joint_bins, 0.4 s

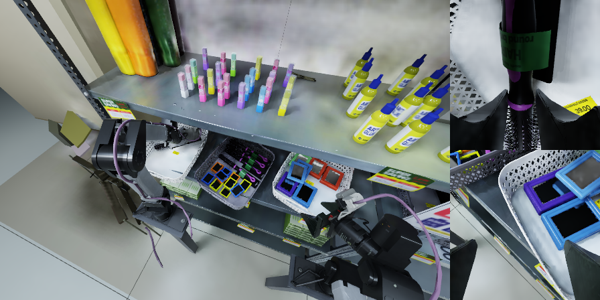R joints -3 12 22 -38 -44 -20, 162 -208 142, 66 67 -34, 71 -71 -1, 87. L joints 18 88 41 -7 4 72, 332 445 34, 58 13 -81, -64 -54 -54, 26. Camera -120 1 700, 58 22 -79, 35 -94 0

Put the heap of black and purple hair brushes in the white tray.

128 128 128 128 128 128 255 127 128 128 127 127 128 0
